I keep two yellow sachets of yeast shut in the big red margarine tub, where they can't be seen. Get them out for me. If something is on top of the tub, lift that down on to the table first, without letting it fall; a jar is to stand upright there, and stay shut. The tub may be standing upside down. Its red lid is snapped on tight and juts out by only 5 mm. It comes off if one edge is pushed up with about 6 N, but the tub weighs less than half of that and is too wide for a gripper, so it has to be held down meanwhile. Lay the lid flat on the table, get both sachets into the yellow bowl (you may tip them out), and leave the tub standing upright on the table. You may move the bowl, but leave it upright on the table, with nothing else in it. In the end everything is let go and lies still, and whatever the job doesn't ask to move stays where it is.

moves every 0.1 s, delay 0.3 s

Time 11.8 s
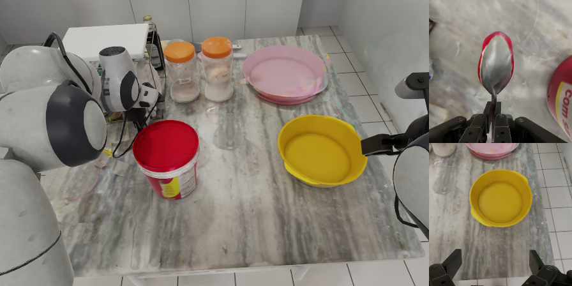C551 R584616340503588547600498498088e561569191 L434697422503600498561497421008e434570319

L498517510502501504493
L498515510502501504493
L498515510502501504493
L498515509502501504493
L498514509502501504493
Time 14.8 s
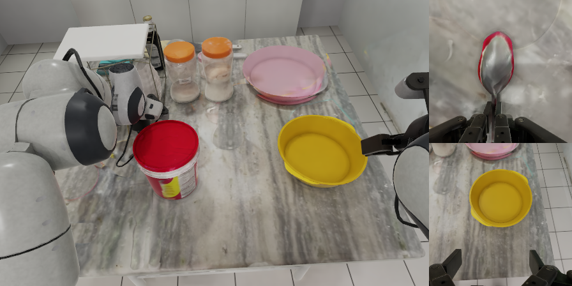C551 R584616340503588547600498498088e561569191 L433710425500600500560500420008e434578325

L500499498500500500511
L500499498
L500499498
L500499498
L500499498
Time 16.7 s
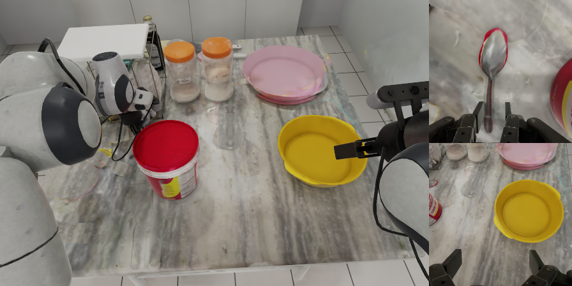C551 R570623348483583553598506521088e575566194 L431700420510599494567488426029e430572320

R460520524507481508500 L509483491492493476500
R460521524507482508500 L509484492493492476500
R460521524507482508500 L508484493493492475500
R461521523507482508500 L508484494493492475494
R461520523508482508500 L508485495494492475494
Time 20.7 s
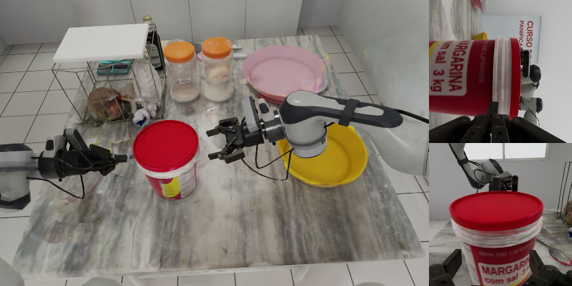C551 R488669390404528492492502600088e622609310 L432669382600497506497400502001e389582304

R498495501 L498500504
R499496500
R501498500
R502499499
R502500499
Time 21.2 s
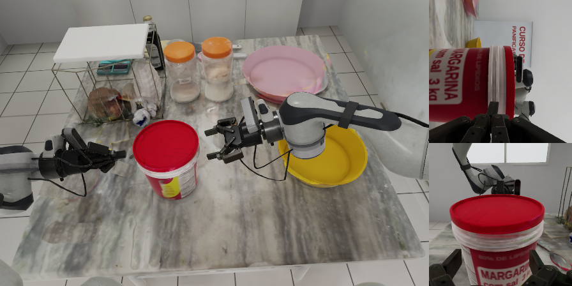C551 R487668390404525492491500600088e623612311 L431668385599492509492400501001e388584304

R502501499 L501501498
R501501498 L501501498
R500501498 L501501498
R500501498 L501501498
R500501498 L501501498
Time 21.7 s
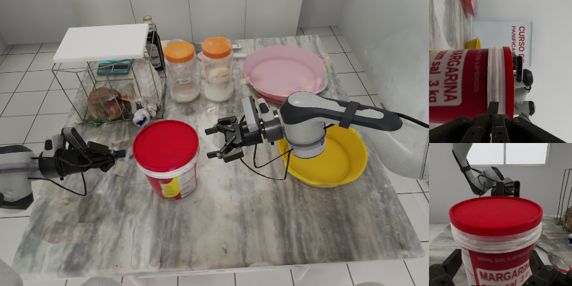C551 R487668390403524492492500600088e623613310 L430668385599492509492400500001e387584304

R500501498 L501501498
R500501498 L501501498
R500501498 L501501498
L501501498
L501501498
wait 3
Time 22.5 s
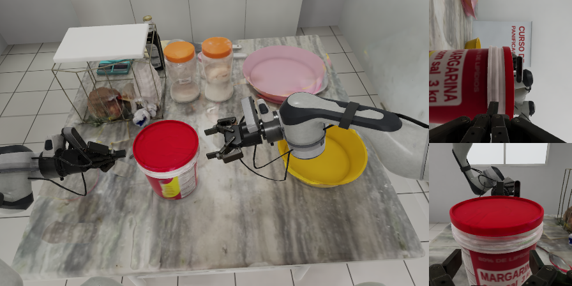C551 R487668390403524492492500600088e623613310 L431668385599492509492400500001e387584304

hold
hold
hold
hold
hold
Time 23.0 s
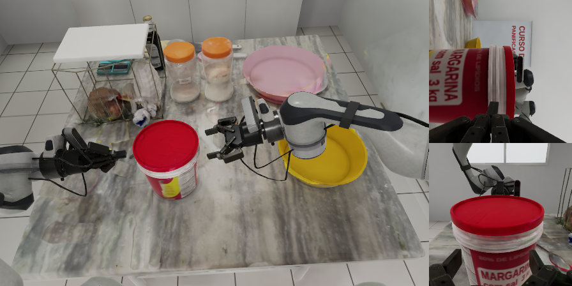C551 R487668390404525492492500600088e623612310 L431668385599492509492400500001e388584304

hold
hold
hold
hold
hold
R491500500 L508502501
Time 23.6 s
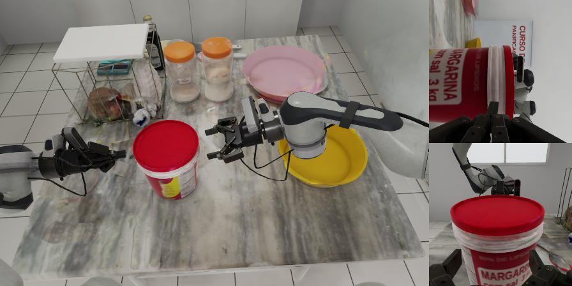C551 R487668390404525492492500600088e623612310 L431668385599492508492400500001e388583305

R482500500 L517504501
R476500500 L522503502
R473499500 L525501503
R475499500 L522498504
R480498500 L518495504
R484497499 L516494503500497499500
R486497498 L515494502500497498500
R484499496 L516494501500497498500
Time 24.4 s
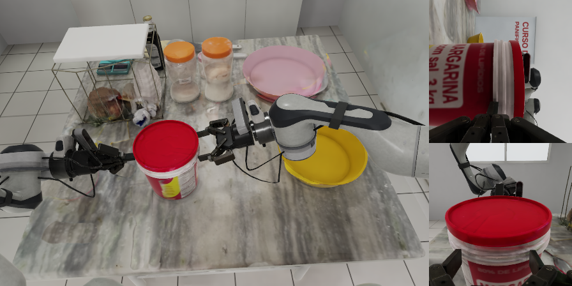C551 R480668388404527492491500600088e620612313 L438670384600494506494400500001e390582306

R480500492 L520494500500497498500
R478502491499499503500 L521494500500498498500
R477504490499499503500 L523494499500499497500
R477506490499499503500 L523493499500499497514
R477508490499499503500 L523492499500500496507
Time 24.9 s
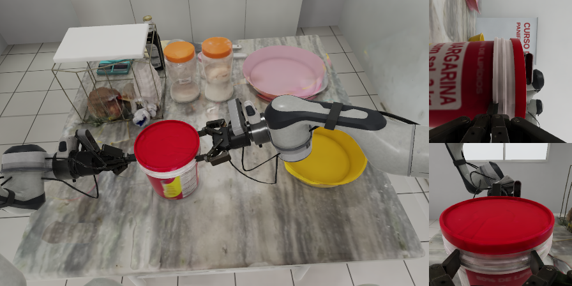C551 R478669388404527493493499600088e619612314 L440670383600495508495400500001e392580305

R477509490499498503500 L523490499500500496513
R477510490499498503500 L523487500500501495500
R477511491499498503500 L524486501500501495514
R477512491499498503500 L523484501500501495507
R477512491499498503500 L523483502500501495515
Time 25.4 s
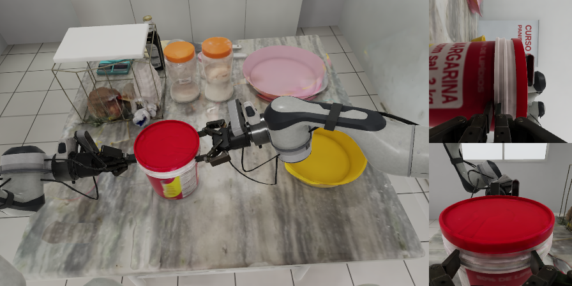C551 R478669388404528494493499600088e619612314 L440670383599497509497400499011e392579305

R477513491499498503500e489511511 L523481502500501495508
R477512491499498503500e489510512 L523480503500501494516
R477511491500498503500 L523479503500501494508
R477510491500497503500 L524478503500501494517
R477509491501497503500 L524477504500501494509
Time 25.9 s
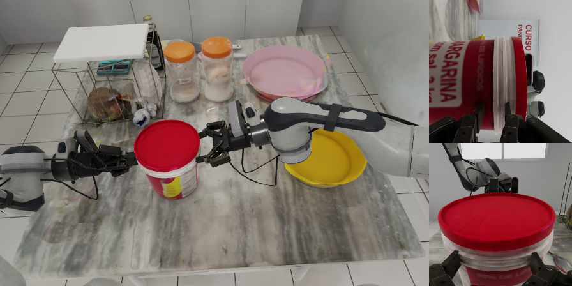C551 R478670388404528494494500600088e619612314 L441670382600497509497400499030e392578304

R477509491501497503500 L524476504500501494518
R477508491501497503500 L524475504499501493509
R477507491500497503500 L524477505499500493509
R478507491500497503500 L522479505499500493500
R484500495500497503500 L515489508499500493500
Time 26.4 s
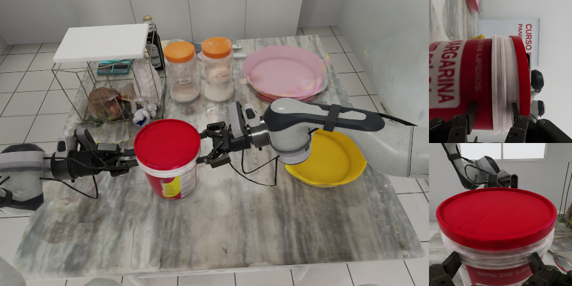C551 R478671388404527494494501600088e619612314 L441668382600497509497400499052e393576304

R491494498500497503500 L507498511499500493500
R496489501500497503500 L500500513499501494494
R501485503500497503500 L493503516499501494494
R502485503500497503500 L486501515499501494491
R502487503500498503500 L480498512499501495500
R502490503500498502500 L482498509498501495500
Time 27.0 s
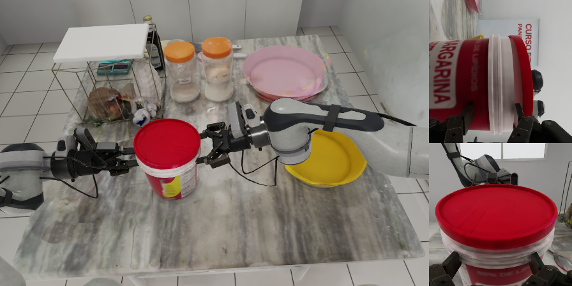C551 R478671388404527494494501600088e619612314 L441668382600497509497400499053e393576304

R501492503 L485493507497501497500
R501493503 L490489505497501499500
R501493503 L492487504497502500500
R501495503 L494487503497502500500
R500497503 L494486502497502500500
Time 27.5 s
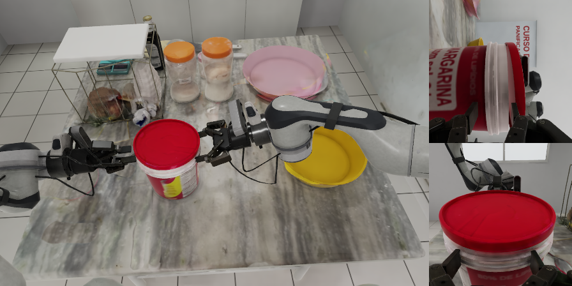C551 R479669388404527493492501600088e619611314 L437667384599496510496400497047e392578304

L495486501497502501500
L495485500497502501500
R498501500 L496485500497502501500
R498501500 L496486499497502501500
R499502500 L497489498497502500500
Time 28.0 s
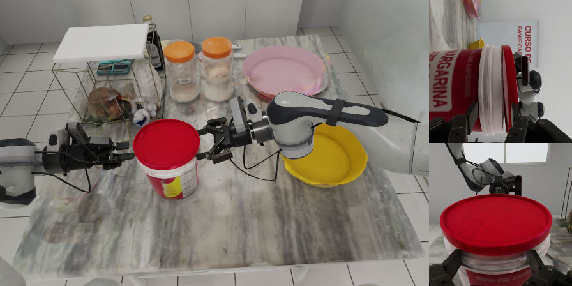C551 R479667389404525492492501600088e619611314 L436664385600498510499400498047e393576303

L498492497497501500500
L499494496496501499500
L500496496496501499500
L499496497496501499500
L498496498497501499500
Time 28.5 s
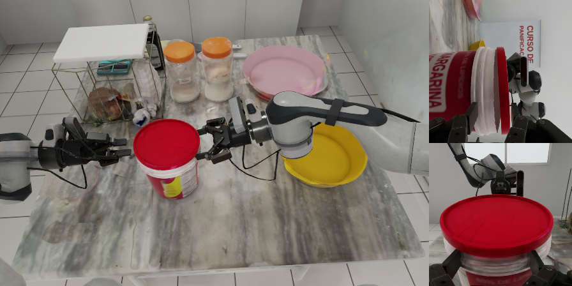C551 R479667389404525491491500600088e618611314 L435661386600501510501400497047e395574302

L498496498
L498496499
L498497500
L499498501
hold
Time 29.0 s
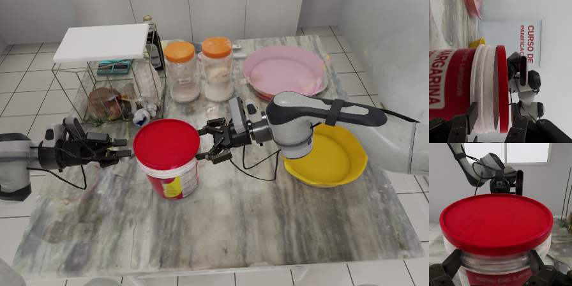C551 R479668389404525491491501600088e618611314 L435661385600501509501400500047e395573302

hold
hold
hold
hold
hold
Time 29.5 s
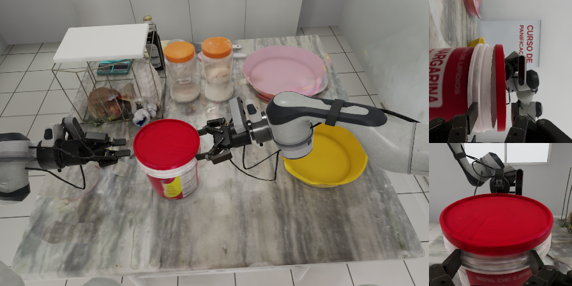C551 R479668389404525491491501600088e618611314 L435660385600500509500400500047e394573301

R500499501 L507497502500500499493
R501499501 L515493503500500499493
R502499501 L519494503500500499490
R503499502 L520496502
R502500501 L517498502499499500491
R502500501 L514500502499498501494
L510501503499497501464
L507501503499496501469
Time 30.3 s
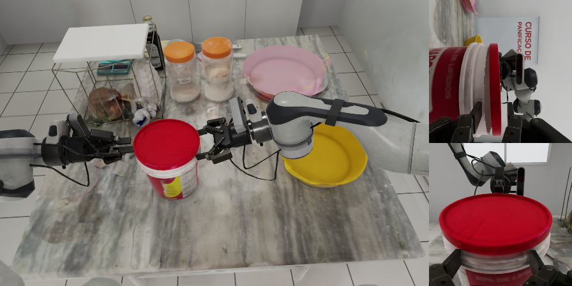C551 R479668389404525491491501600088e618611314 L439658385600499506499400499036e395573302

L505498503499496501470
L503494503499496501483
L501489503500496501493
L501486503500496501493
L500484503500496501493
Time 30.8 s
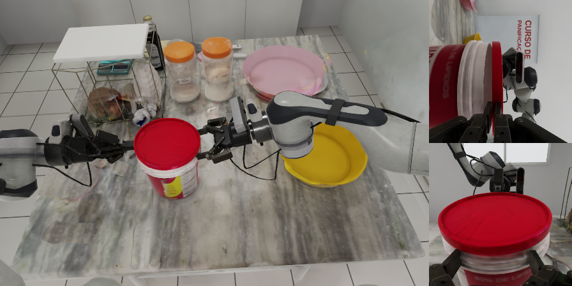C551 R479668390404525492492500600088e618611314 L440658385600499505499400500008e395573302

L501486502499496500493
L501486501499496499493
L501486501499496499493
L501485501500496498493
L500484501500496498493
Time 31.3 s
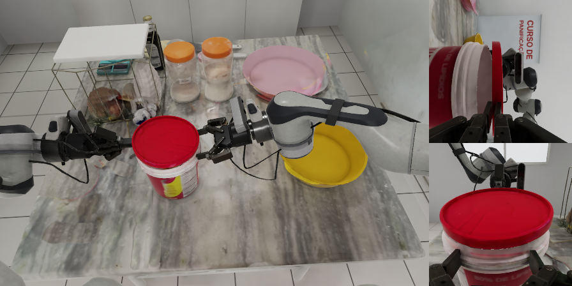C551 R479668390404525492492501600088e618611314 L439656386600501505501400500008e396571301

L501485501500496498493
L502488502499496498493
L502490502499496498493
L503492502499496498493
L503492502500496498493
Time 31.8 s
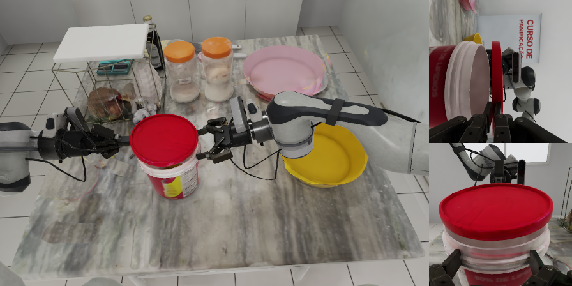C551 R479668390404525491491501600088e618611314 L439653385600502505502400500008e397569300

L503492502500496498493
L502494501500496498493
L501496500
hold
hold
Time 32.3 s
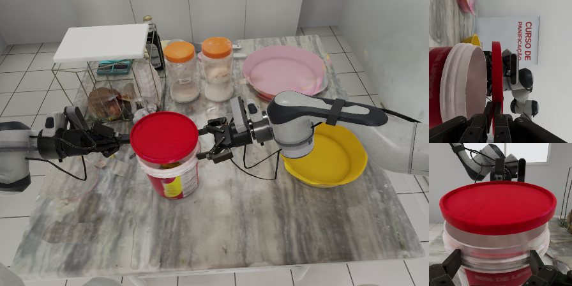C551 R480668390404525491491501600088e618611314 L439651386600500507500400500008e398569300

hold
L500502501
L500502501
L500502501
L500502501
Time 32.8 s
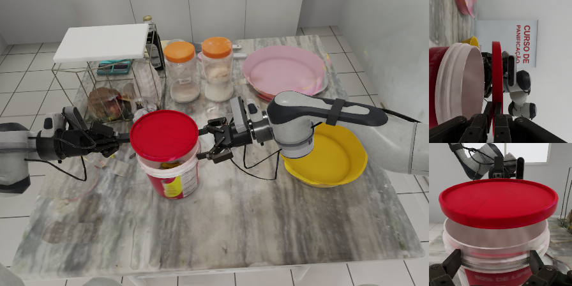C551 R480668390404525491491501600088e618611314 L439650386600500509499400501007e399567299

L500502501
L500502501
L501502501
L496502500
L491502499
L478502497500501501493
L467502494
L458500492500502502493
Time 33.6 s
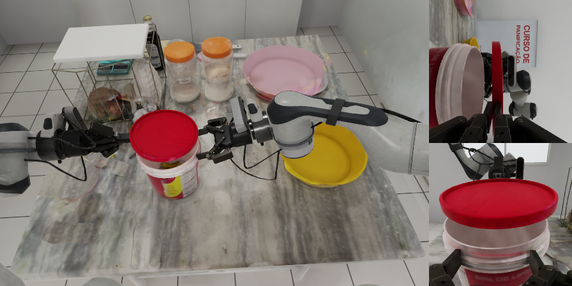C551 R480668390404525491491501600088e618611314 L439650386600500509500400500007e398567299

L452500489500503502493
L450502487500504502493
L450503487499504501493
L451505488498505501493
L452506489498505500493
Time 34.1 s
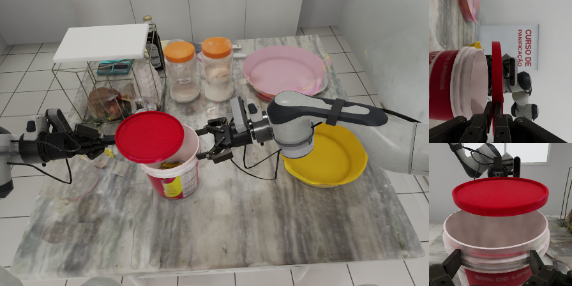C551 R480668390404525491491501600088e618611314 L427650384599502512502400499007e396568297

L452506489498505500493
L452506489497505501493
L452510489497505502493
L453513489496505502493
L456520490496505503493
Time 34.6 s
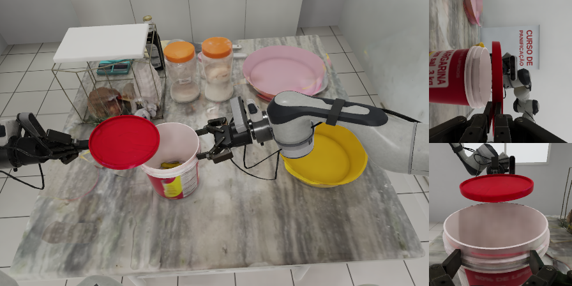C551 R480668390404525491491501600088e618611314 L410650380599504513504400498007e391571295

L458526490496505504493
L462532491495505504493
L464535491496505505493
L473540493496505506493
L481544494496504508493
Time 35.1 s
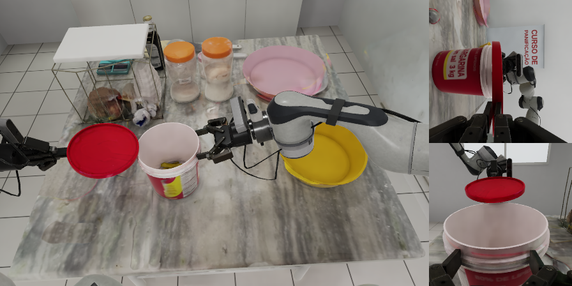C551 R480668390404525491491501600088e618611314 L395654376599509513509400498007e386577295

L489549495497504510493
L495553497497504512493
L499555497498504512493
L501555497498505513493
L503555495498504513493
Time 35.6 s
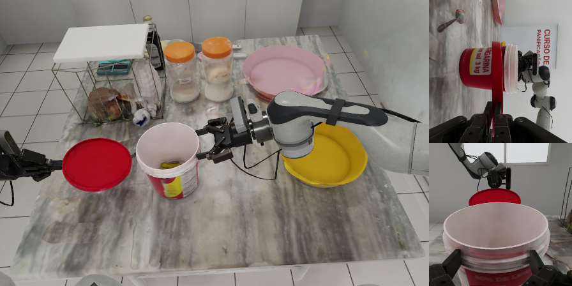C551 R480668390404525491491501600088e618611314 L388667375598517512517401501007e382583297

L502552494497504512493
L501539493498504509493
L500535492498504508493
L499532492498504507493
L498531492498504507493
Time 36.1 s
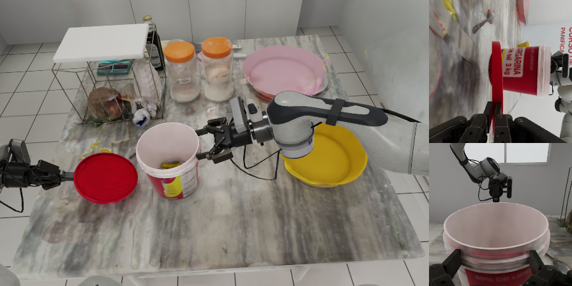C551 R480668389404525491491501600088e618611314 L389685376595530512530405503007e383586300

L499529493498504506493
L499527493498504506493
L498527493498504506493
L498526493498504506493
L498525493498504505493
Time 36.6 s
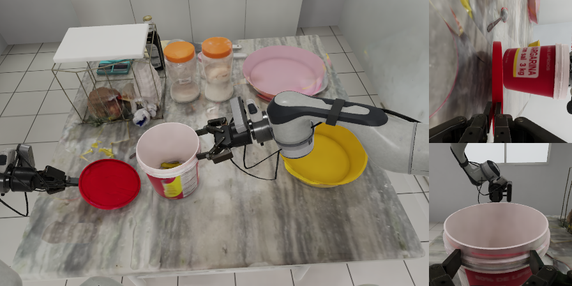C551 R480668389404525491491501600088e618611314 L389692376593536512536407503007e384586301

L498525492497504505493
L498526492497504505493
L498524493498504505493
L498522493498504505493
L498519493498505505493
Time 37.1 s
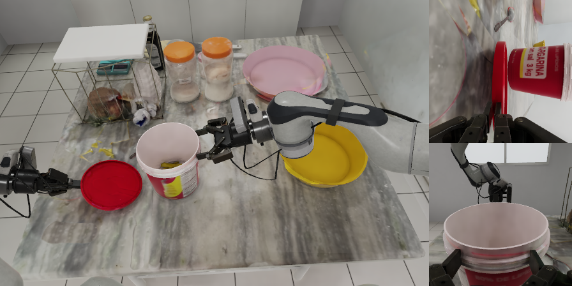C551 R480668389404525491491501600088e618611314 L389696376592538512538407503007e384587302

L498517493498505504493
L498516493498505504493
L497516493498504504493
L497514494498503503493
L497510497499502502493
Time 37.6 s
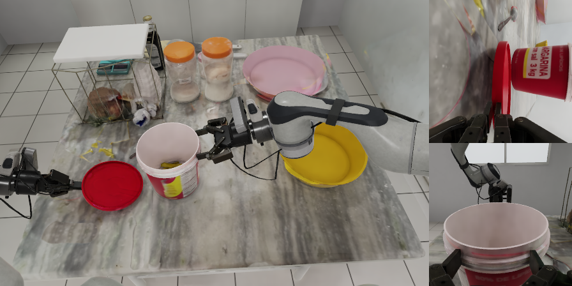C551 R480668389404525491491501600088e618611314 L389698376591539511539408503008e384588303

L498505499
L498502501
L498499501
L498498501
L499498501
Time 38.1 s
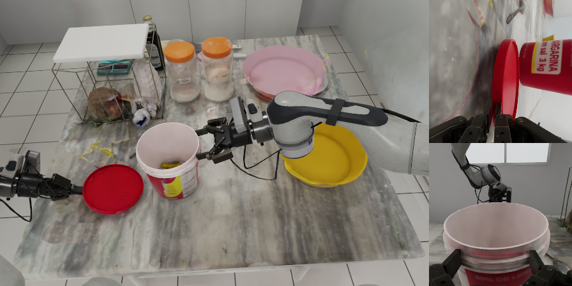C551 R480668389404525491491501600088e618611314 L389702374590542508542409504008e384589304

L500498501
L501498501
L501498500
L501498500
L501498500
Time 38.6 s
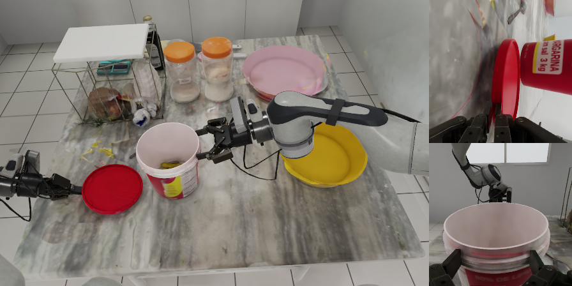C551 R480668389404525491491501600088e618611314 L388702374590543508543410504008e384589304

L501498500
L501498500500500499525
L501498500500500499525
L501498500500500499525
L501498500500500499513
L501498500
L501498500
hold
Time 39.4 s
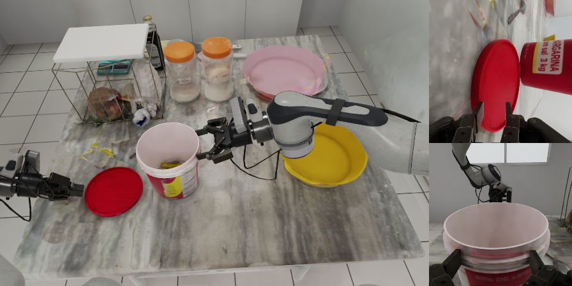C551 R480668389404525491491501600088e618611314 L388702374590543508543410504032e384589304

hold
hold
hold
hold
L496498501
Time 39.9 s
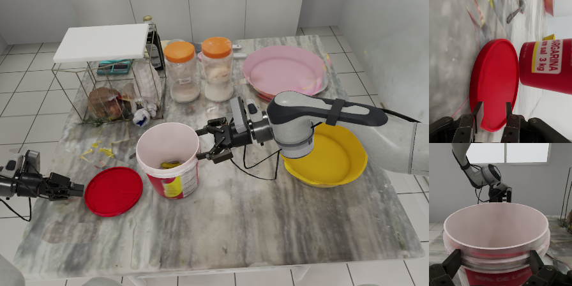C551 R480668389404525491491501600088e618611314 L389701374590542507542409503033e384589304

L491496501
L488490501503501500500
L486486501506502500500
L498485502513505500507
L511484502519507500507
L525484503523509500511
L533482503525509500505
L537482503526509500509
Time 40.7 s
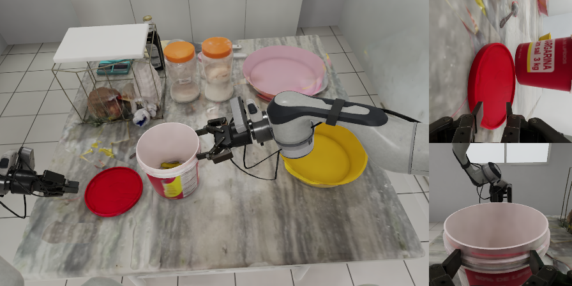C551 R480668389404525491491501600088e618611314 L386698375591541508542409495036e383589303

L537482503526508501505
R502499500 L537481503527507500510
R503499500 L536481503527506500505
R508500500 L536482502527506500509
R511501500 L536483502526506501505
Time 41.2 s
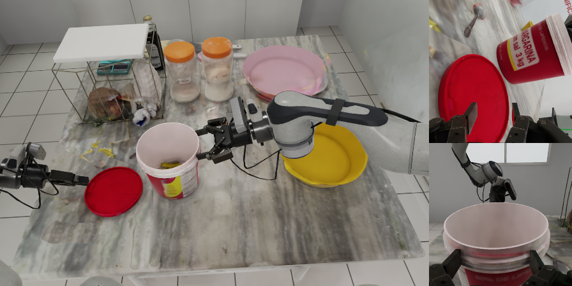C551 R480668389404525491491501600088e619611314 L396694378592538507537416461049e385586302

R514505500 L537483502526506501510
R515509499 L537484502526506501505
R513515497500499499500 L537484501526506501510
R510520497500498498500 L537484501526506501505
R507524497 L536485501526506501510
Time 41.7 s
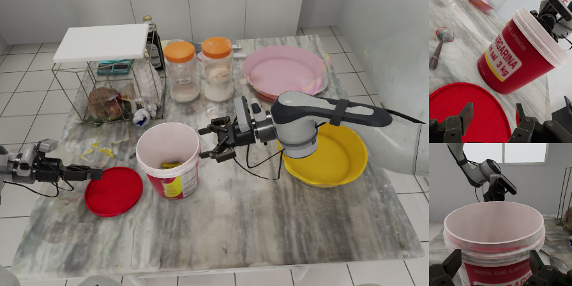C551 R483668391404525493493500600088e620611313 L409689381594534508530435431062e387581301

R505525497500498498500 L536485501526506501505
R504524499 L536486501526506501509
R502521500500498498500 L534487500524506501500
R500516501 L526490498518504502500
R499512502 L522491498516503502505
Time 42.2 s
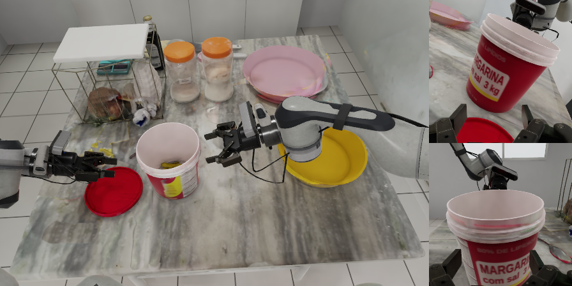C551 R487674390404528493493501600088e621612312 L422685384595531508520462410074e389578300

R498509503 L518492498514502502505
R499508504 L517493498513501502505
R499508505 L515493497511500502500
R499508505 L514494497509500502500
R499507505 L513494496508500502500
